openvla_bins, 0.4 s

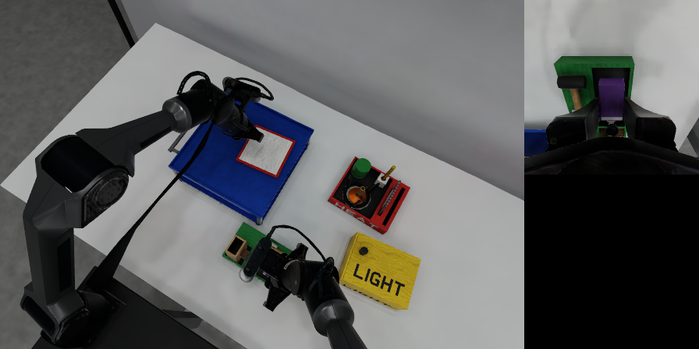R 32 222 748, -22 23 95, -52 79 -32, 27. L -51 -106 820, 17 11 98, -86 -46 20, 0. Camera 835, 0 -39 -92

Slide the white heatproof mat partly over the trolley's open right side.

132 128 132 128 129 131 0 127 128 129 127 127 129 0
